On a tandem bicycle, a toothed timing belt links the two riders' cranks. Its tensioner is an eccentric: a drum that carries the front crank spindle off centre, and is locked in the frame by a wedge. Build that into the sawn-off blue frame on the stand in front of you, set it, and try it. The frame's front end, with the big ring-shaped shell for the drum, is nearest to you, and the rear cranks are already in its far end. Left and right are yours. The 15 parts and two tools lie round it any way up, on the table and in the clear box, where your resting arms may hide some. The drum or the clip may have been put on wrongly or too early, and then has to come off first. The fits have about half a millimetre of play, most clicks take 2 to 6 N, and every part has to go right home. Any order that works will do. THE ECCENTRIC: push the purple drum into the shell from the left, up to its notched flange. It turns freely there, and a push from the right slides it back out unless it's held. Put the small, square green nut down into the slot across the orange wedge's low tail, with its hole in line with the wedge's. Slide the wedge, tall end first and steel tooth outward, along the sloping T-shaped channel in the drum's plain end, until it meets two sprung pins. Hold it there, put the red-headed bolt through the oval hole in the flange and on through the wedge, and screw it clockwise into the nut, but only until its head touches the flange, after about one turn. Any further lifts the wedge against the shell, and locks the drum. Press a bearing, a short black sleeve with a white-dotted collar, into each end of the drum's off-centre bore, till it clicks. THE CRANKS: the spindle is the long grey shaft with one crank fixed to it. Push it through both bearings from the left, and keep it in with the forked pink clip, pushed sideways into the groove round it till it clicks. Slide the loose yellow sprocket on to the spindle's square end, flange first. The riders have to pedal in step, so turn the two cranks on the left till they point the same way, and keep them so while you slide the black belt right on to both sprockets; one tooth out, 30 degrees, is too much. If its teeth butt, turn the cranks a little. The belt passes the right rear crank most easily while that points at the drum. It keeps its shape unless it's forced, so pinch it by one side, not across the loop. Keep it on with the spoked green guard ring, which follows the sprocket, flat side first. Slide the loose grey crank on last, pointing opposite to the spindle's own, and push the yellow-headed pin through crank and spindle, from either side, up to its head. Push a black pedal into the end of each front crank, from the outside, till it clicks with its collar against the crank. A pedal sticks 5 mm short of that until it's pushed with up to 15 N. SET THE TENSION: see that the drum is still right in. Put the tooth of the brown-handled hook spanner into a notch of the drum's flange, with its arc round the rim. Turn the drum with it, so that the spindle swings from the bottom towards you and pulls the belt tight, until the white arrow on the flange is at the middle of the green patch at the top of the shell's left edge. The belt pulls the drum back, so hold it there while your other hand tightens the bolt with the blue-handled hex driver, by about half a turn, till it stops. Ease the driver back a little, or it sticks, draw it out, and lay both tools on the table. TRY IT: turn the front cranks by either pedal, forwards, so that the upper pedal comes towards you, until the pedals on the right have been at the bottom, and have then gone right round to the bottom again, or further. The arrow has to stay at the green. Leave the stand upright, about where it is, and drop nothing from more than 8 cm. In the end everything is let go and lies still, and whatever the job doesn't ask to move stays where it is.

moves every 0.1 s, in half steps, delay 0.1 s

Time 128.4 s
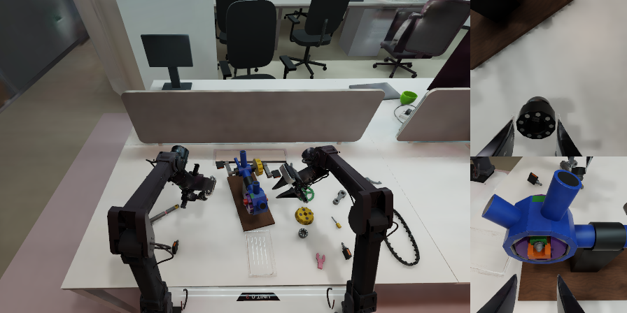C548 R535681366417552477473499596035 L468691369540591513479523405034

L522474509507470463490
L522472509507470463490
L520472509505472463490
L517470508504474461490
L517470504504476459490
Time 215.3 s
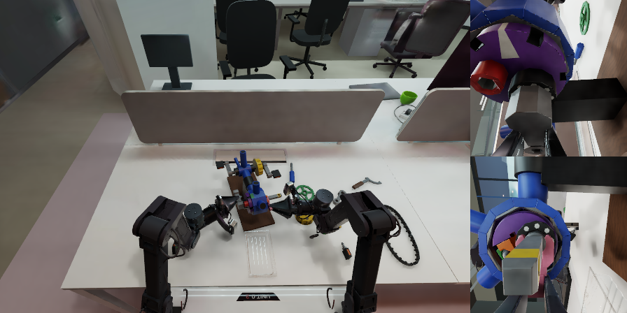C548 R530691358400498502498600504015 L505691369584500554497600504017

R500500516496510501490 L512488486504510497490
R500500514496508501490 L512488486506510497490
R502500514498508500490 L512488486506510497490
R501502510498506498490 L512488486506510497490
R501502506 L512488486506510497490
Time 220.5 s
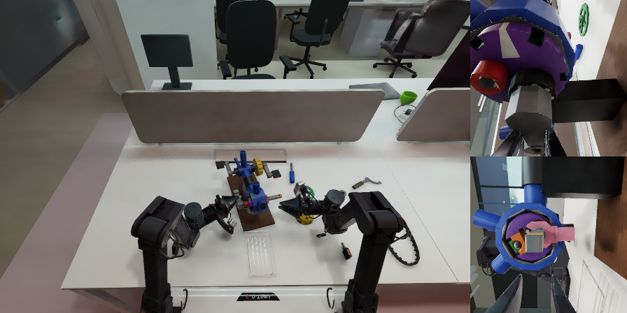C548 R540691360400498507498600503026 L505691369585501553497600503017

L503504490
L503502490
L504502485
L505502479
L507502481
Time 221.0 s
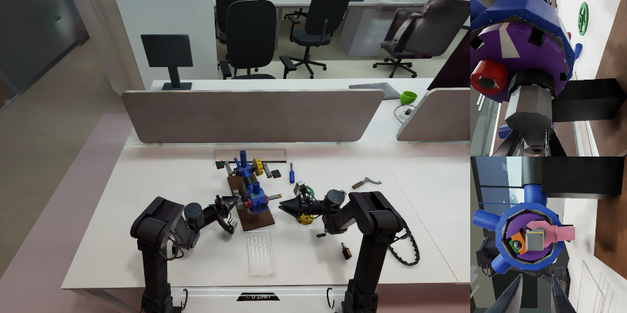C548 R540691360400498507498600503026 L505691368584502555496600503017

L507502481500508500490
L508502483502510500490
L508502483502510500490
L507502481500510500490
L507502481500510500490
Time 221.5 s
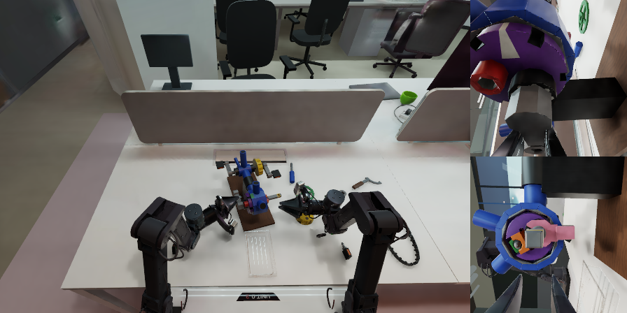C548 R540691360400498507498600503026 L505691368583501556496600503017

L508502483500510500490
L508500483500510500490
L506500487500508500490
L505498491
hold
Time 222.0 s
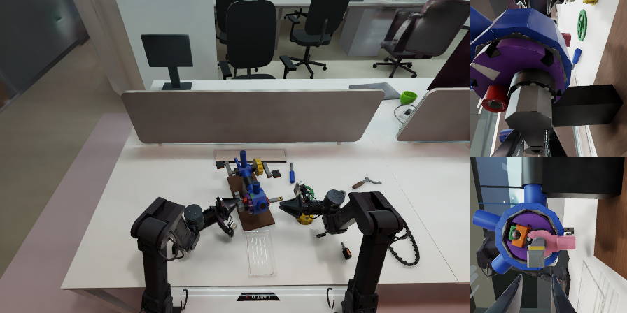C548 R540691360400498507498600503026 L506691366586501552497600503017

L499502504
L499502504
L499502504
L499502504
L499502506
L497502505
L497502505
L499502504
L499502504
L496504503492496499490
L496504499485496496490
L493506505487496496490
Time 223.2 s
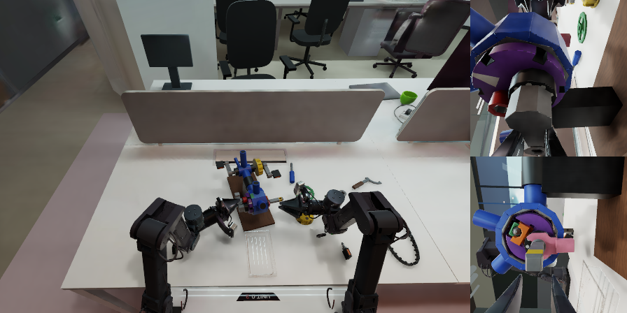C548 R540691360400498507498600503026 L506691365586502552497600501017

L492506511492496499490
L492504511
L491506509
L491504509
L491504509
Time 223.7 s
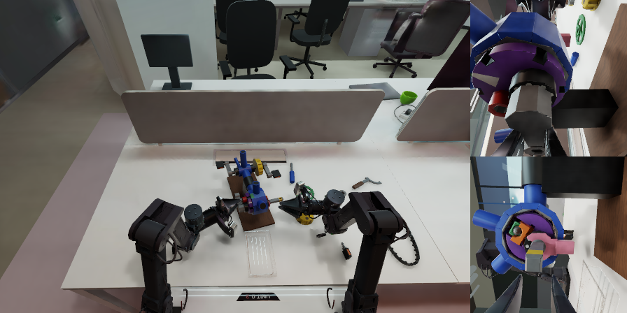C548 R540691360400498507498600503026 L506691365586503552498600497017

L491504509
L491504509
L491504509
L493504509
L493504509
L495504507
L495504507
L497504507
L497504505
L497502505
L497502505
L497502505
L497502505
L497502505
L497502505
L497502505
L497502505
L497502505
L497502505
L497502505
L498502502
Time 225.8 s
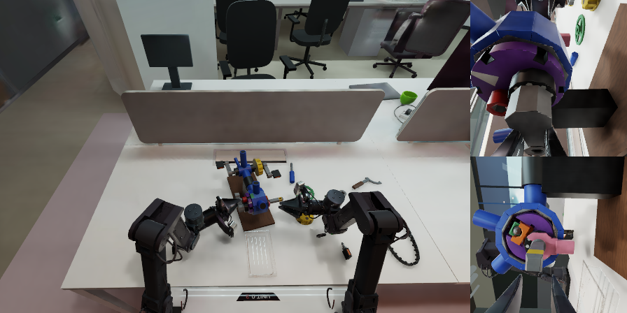C548 R540691360400498507498600503026 L506691365586504552498600496017

L498500502
hold
hold
hold
hold
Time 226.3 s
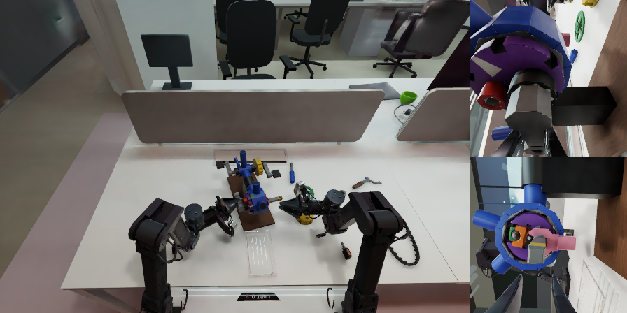C548 R540691360400498507498600503026 L505692366585504553498600496017

hold
L504492497502504498490
L508486497503504495490
L508488497503504495490
L508486497503504495490
L508486497504504497490
L508486497504504497490
L508488497504504497490
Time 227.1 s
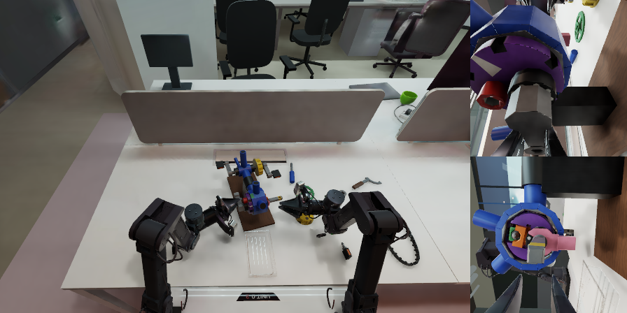C548 R540691360400498507498600503026 L505692366585504553498600495017

L508488497504504497490
L508488497504504497490
L506488497504504497490
L504488497
L504488497
L504490497
L504490497
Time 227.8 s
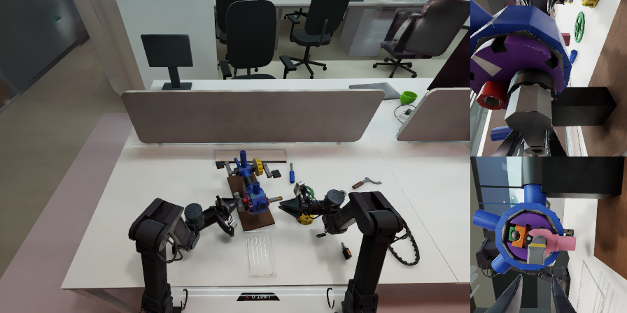C548 R540691360400498507498600503026 L505692366585504553498600495017

L504490497
L502490498
L502490498
L502490500
L502490500
L502492500
L502492500
L502492500
L502492500
L502492500
L502492500
L502494500
L502494500
L502494500
L502494500
L502494500
L502494500
L502494500
L502496500
L502494500
L506494501
L510494501
L510494501
L510494501
L508494501
L508494501
L508494501
L508494501
L508494501
L508494501
L508494501
L508494501
L508494501
L508494501
L508494501
L506494501
L504494499
L504494499
L504494499
L504494499
L504494499
L504494499
L504494499
L504494499
L504494499
L504494499
L504494499
L504494499
L504494499
L506494499
R524498509500506500540 L504494499
R547494515502510498540 L504494499
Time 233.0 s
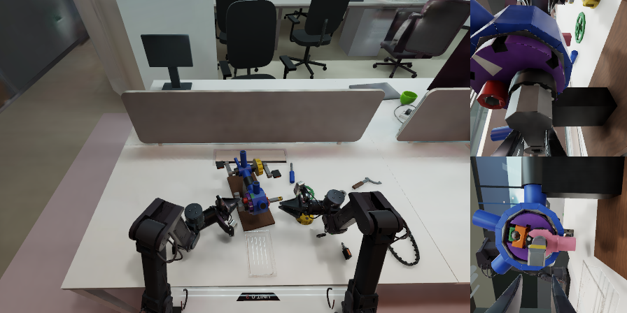C548 R540692360400498507498600503032 L505692366585504552499600495017

R550482535504522497540 L504494499
R537474547508530497529 L504494499
R521472558509538493517 L504494499
R516472564508542487506 L504494499
R511482559507540481500 L504494499
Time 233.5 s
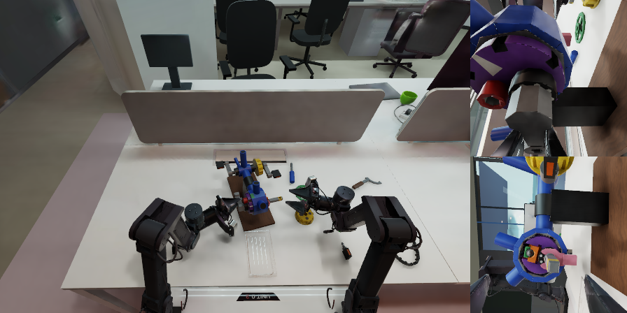C548 R548687369404501527503600507086 L505692366585504552499600495017

R507492549507536477500 L504494499
R506500538506534471500 L504494499
R506502529505532467500 L504494499
R511510519505526463500 L504494499
R512514512502524461500 L506494499
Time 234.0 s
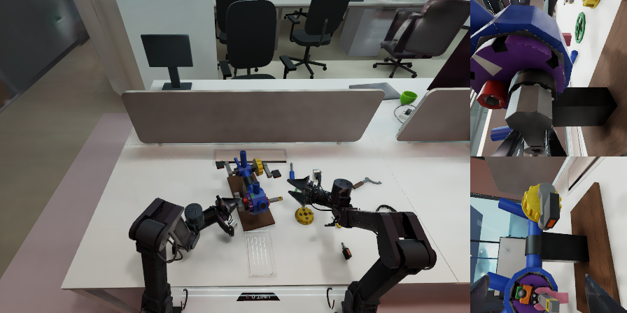C548 R550685378416518552525597508086 L505692366585504552499600495017

R515518504502520457500 L504494499
R516518498502516457500 L504494499
R521520489502512455500 L504494499
R522520483500510456500 L506494499
R523520478499506454500 L504494499
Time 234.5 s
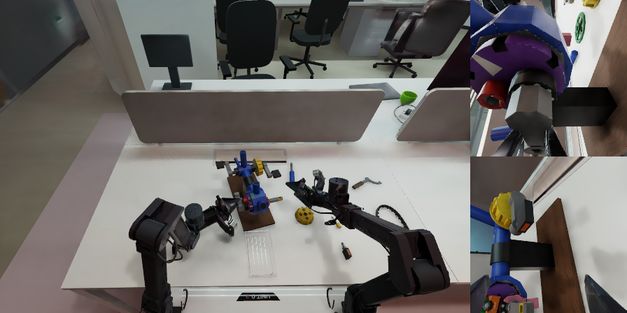C548 R553690377433542562555583503086 L505692366585504552499600495017

R524520474499504454500 L504494499
R528520470497502454500 L504494499
R530518467497500454500 L504494499
R532518467497496454500 L504494499
R533518465495494454500 L504494499
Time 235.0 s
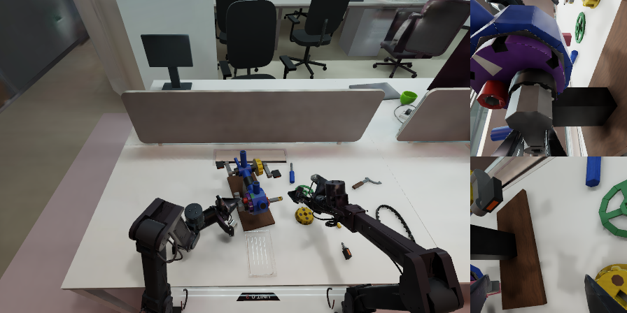C548 R559695370453563561580560500086 L505692366585504552499600495017

R535516463495494454500 L506494499
R535514461495492454500 L504494499
R537514462495490454500 L504494499
R537516464493490454500 L504494499
R537516466494488456500 L504494499
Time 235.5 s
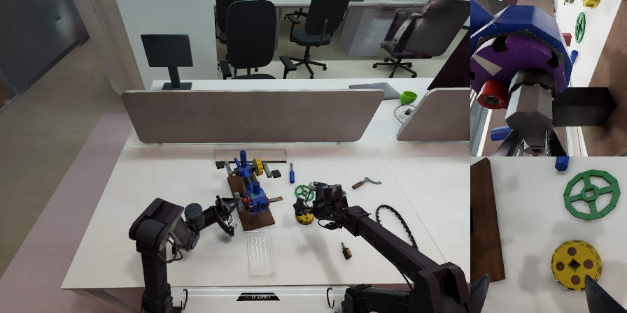C548 R566699361474579556596529504086 L505692366585504552499600495017

R538518470492488459500 L504494499
R532524481493488465500 L504494499
R525528490494490471500 L504494499
R516522498497494480500 L504494499
R509520505499498490500 L504494499
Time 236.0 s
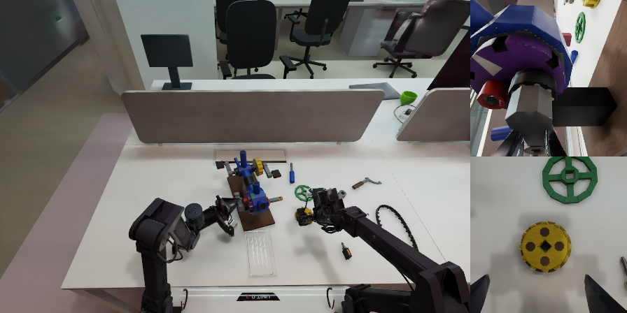C548 R572704356490586550599504513086 L505692366585504552499600495017

R502516512 L504494499
R502516512 L504494499
R501512510 L504494499
R501512510 L504494499
R501512510 L504494499
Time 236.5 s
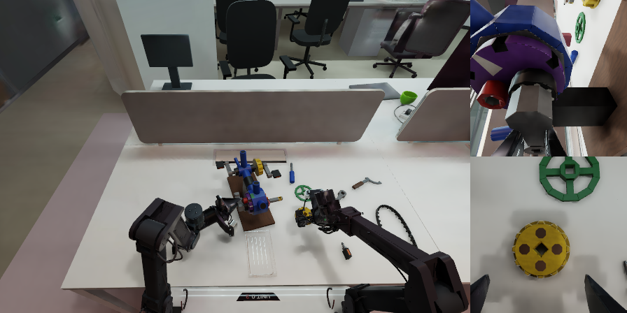C548 R572709358492587549599501514086 L505692366585504553499600495017

R501512510 L504494499
R501508508 L504494499
R503504506 L504494499
L504494499
L504494499
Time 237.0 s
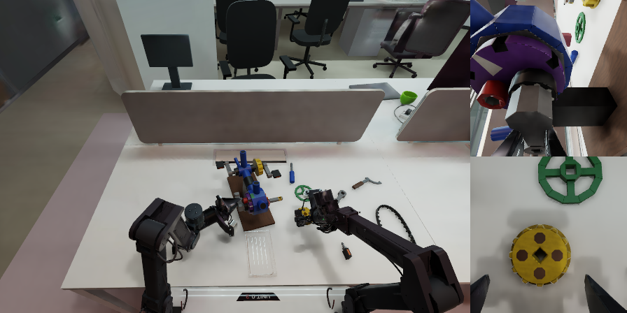C548 R572711359492587549599501513086 L505692366585504553499600495017

L504494499
L504494499
L504494499
L504494499
L506494499
L504494499
L504494499
L504494499
L504494499
L504494499
R497514508 L504494499
R496526517 L504494499
R497530519502500500500 L506494499
R498520514 L504494499
R498514512 L504494499
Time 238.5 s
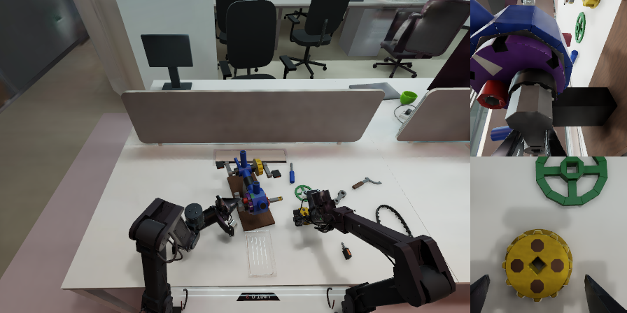C548 R572715362493587549599501513086 L505692366585504553499600495017

R500514512 L504494499
R499514510 L504494499
R499514508 L504494499
R497512508 L504494499
R499514508 L504494499
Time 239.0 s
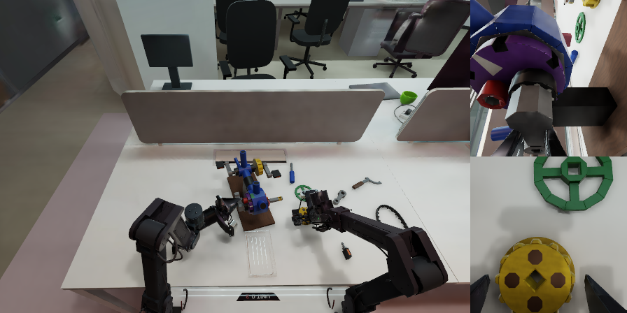C548 R572719364493586550599501513086 L505692366585504553499600495017

R499510506 L504494499
R501504504 L504494499
L506494499
R500500500502500500460 L504494499
R500500500500500500460 L504494499
